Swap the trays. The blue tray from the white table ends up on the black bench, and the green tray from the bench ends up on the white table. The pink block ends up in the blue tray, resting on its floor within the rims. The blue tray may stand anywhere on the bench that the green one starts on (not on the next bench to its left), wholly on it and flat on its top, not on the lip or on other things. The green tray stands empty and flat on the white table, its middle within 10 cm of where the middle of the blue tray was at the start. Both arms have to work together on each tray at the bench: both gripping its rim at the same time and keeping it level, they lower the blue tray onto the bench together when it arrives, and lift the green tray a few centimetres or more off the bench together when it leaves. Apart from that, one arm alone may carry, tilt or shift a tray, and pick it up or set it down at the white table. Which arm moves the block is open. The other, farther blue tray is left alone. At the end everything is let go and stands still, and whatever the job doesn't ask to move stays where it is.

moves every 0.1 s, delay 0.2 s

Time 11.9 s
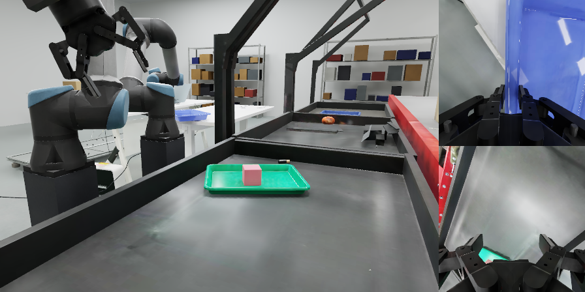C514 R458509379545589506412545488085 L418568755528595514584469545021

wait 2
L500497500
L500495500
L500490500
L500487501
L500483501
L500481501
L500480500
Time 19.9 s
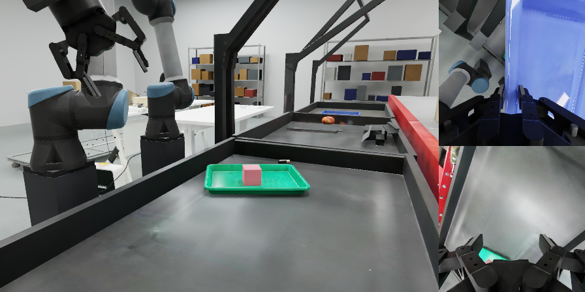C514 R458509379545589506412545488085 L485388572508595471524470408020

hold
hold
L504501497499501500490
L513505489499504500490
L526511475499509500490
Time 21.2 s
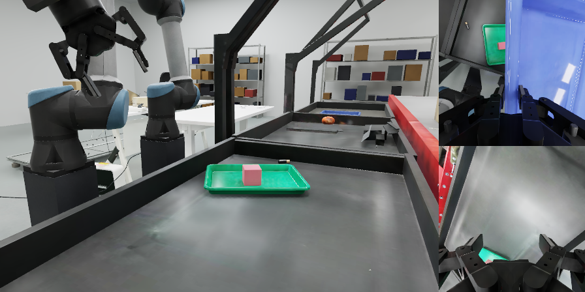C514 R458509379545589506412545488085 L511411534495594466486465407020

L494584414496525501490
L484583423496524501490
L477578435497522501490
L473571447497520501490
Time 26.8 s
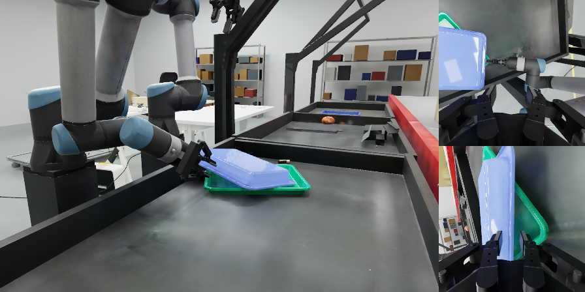C514 R494576472562552558455585472027 L501469481472591468438458434054

R504503505 L500500500500500500514
R504503504
R504503504
R504502503
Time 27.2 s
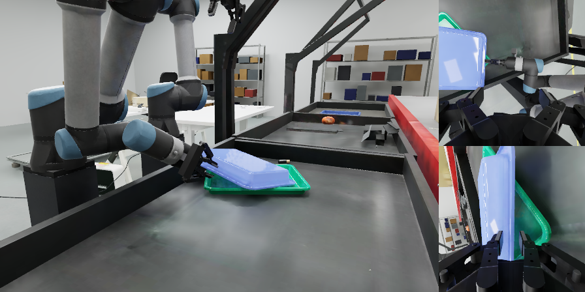C514 R495578474563551559455585473026 L501469481472591468438458434085

R503501503
R503502502
R503502502
R503502502
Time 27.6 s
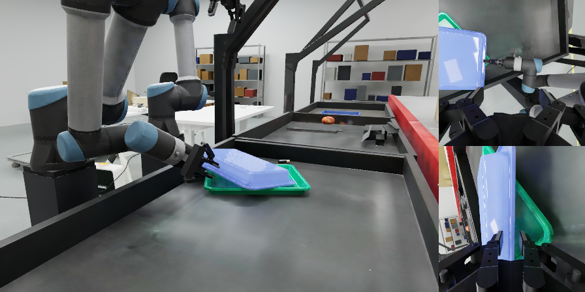C514 R496578474563551559455585473026 L501469481472591468438458434085

R502501502
R502502502
R502502502
R503502502
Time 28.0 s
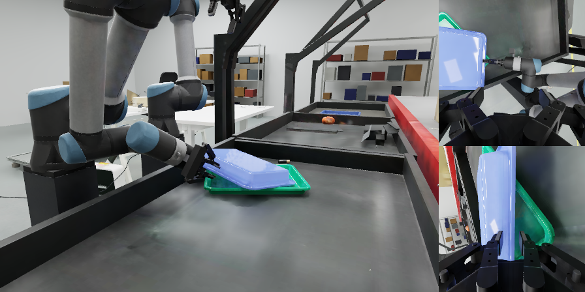C514 R497579475563551559456585473026 L501469481472591468438458434085

R503502502
R503502502
R502502502
R502502502
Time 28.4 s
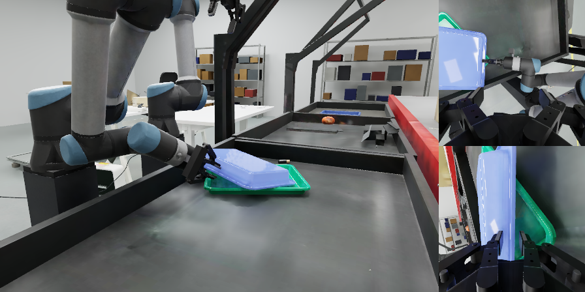C514 R497579475563551559456586473026 L501469481472591468438458434085

R502501502
R502501501
R502501501
R501501501
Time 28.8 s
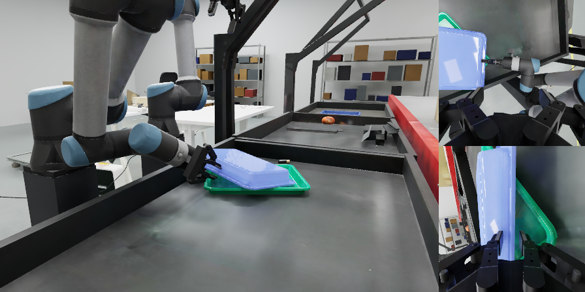C514 R498580476563551559455585473026 L501469481472591468438458434085

hold
R501501500500500500474
R501501500500500500474
R500501500500500500476
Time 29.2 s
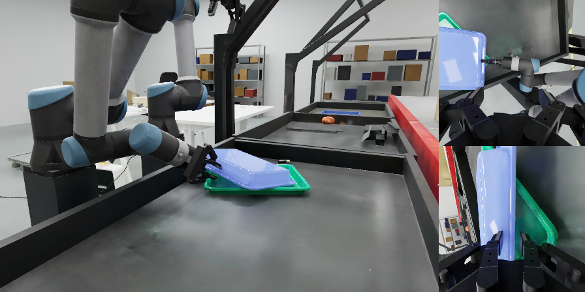C514 R498580476563551559456586473024 L501469481472591468438458434085

R500500500500500500491
R500500500500500500491
R500500500500500500491
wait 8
R501498500
R501495501
R502490501
R503486501
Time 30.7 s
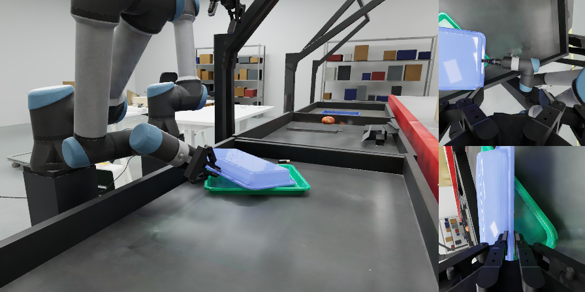C514 R498579476563551559456586473009 L501469481472591468438458434085

R505482502
R506480503
R507477504
R508476504
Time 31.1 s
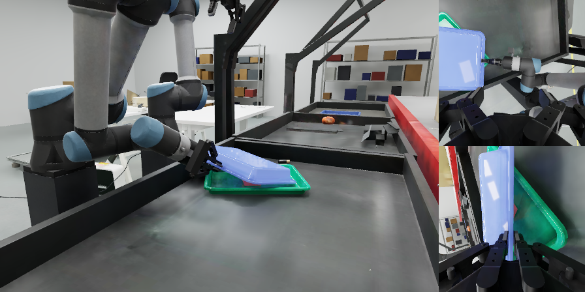C514 R500574477563551559456586473008 L501469481472591468438458434085

R509475505
R510476505
R510476506
R511476506
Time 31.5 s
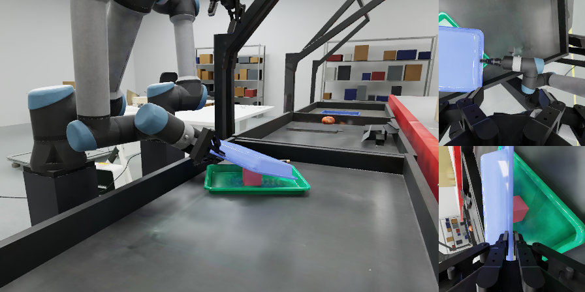C514 R502567478563551559455585473007 L501469481472591468438458434085

R508476504
R506476502
R502476500
R502475500
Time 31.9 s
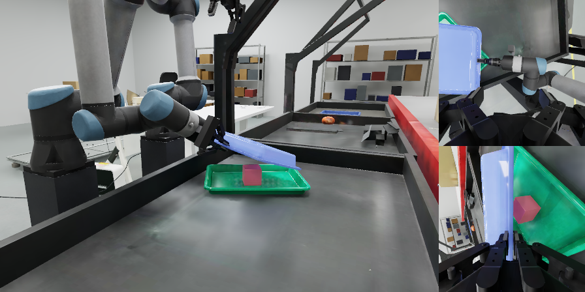C514 R505559480563551559455585473007 L501469481472591468438458434085

R501477500
R501480500
R500485500
R501487500
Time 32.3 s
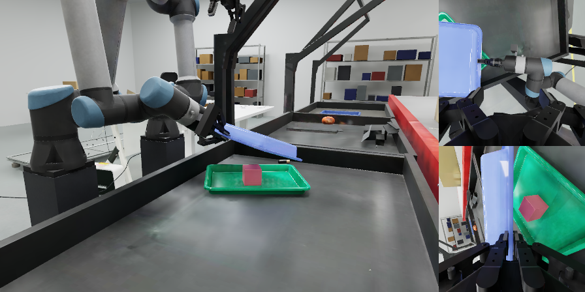C514 R506551480563551559455585473007 L501469481472591468438458434085

R501492500
R501495499
R501498499
R501498499
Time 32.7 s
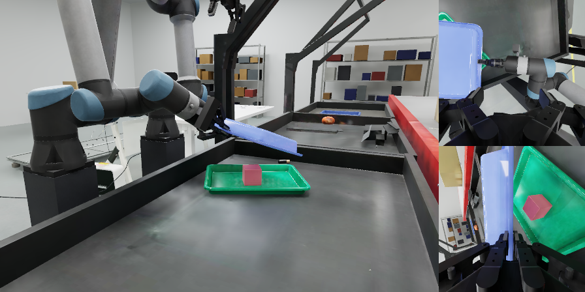C514 R505547480563551559455585473007 L501469481472591468438458434085

R501498500
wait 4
R500497499499500501493
R500494497499500502493
R500488494497500504493
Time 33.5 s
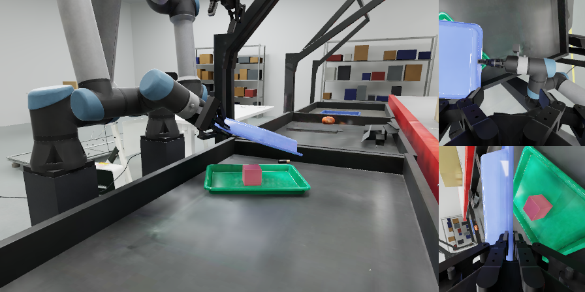C514 R506547480563551559455585473007 L501469481472591468438458434085

R500484493495500505493
R500477489492500506493
R500474487491500508493
R500468481488499509493
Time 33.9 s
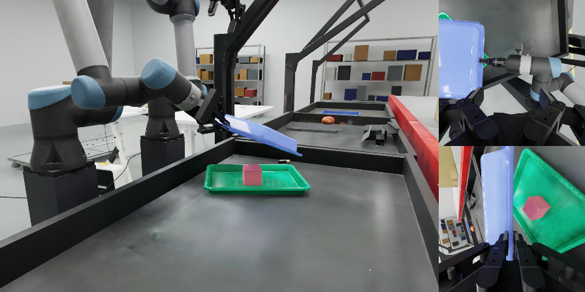C514 R506542478559558556450581469007 L501469481472591468438458434085

R500466478487499511493
R500464475485500511493
R500465474485501512493
R500467473485504512493
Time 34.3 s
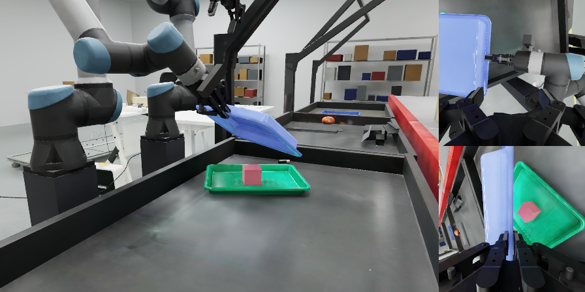C514 R505530470551573546441568457007 L501469481472591468438458434085

R500469473486505512493
R500472473487508512493
R500474474488509512493
R500477474489512512493
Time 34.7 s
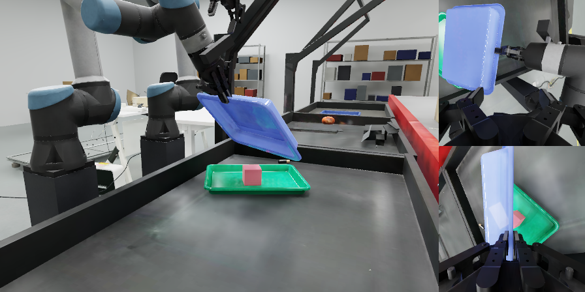C514 R505518460541587529429550450007 L501469481472591468438458434085

R500479475490513512493
R499481476492514512493
R499482477494514513493
R499484478495515512493
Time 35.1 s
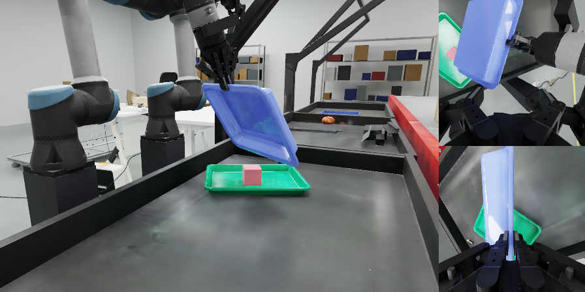C514 R505510451530595512415532458007 L501469481472591468438458434085

R500485478496515512493
R500487478496516511493
R500487478497516511493
R500489479498517510493
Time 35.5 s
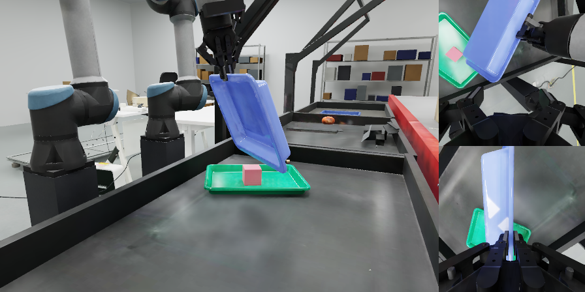C514 R505504443517598503405517473007 L501469481472591468438458434085

R500489479499517510493
R500491481499516508493
R500492482499515507493
R500494485499513505493
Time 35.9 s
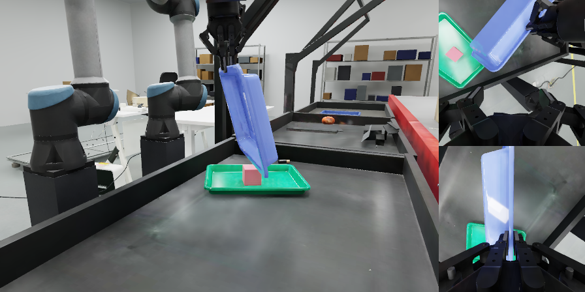C514 R505499436506600499400506493007 L501469481472591468438458434085

R500494485500513505493
R500494485500513505493
R500495486500512505493
R500495485500513505493
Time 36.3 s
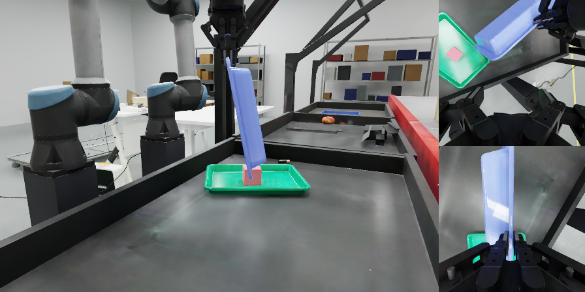C514 R505497432500600498400501508007 L501469481472591468438458434085

R499495485501514504493
R500496486501513504493
R500496486501513504493
R500495485501514504493
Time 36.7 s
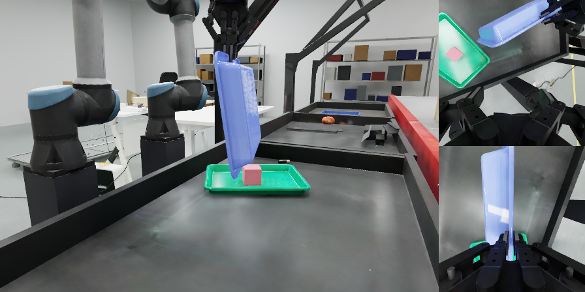C514 R505494427494600499404495526007 L501469481472591468438458434085

R499496486501513503493
R500496487501513504493
R500497487502515504493
R500497488501513504493
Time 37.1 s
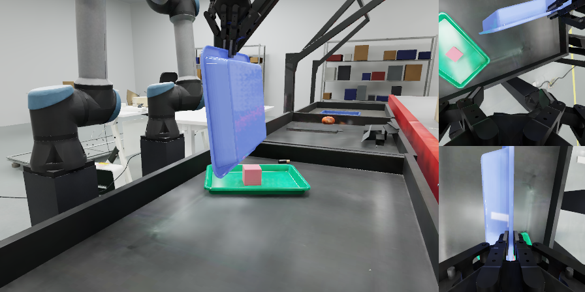C514 R504492423491600502409491540007 L501469481472591468438458434085

R499497488502513503493
R500496487502514504493
R500497488502512503493
R500498489502513504493
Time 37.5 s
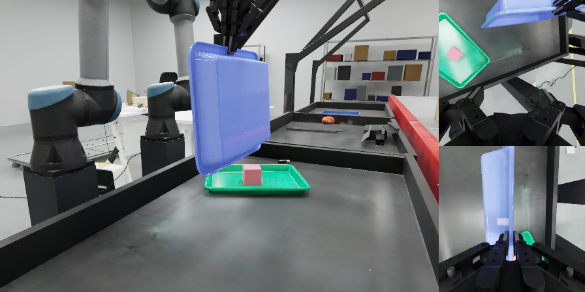C514 R504491419487599505416487553007 L501469481472591468438458434085

R500498488503514504493
R500496485505519505493
R500496486505518505493
R500498490503513504493
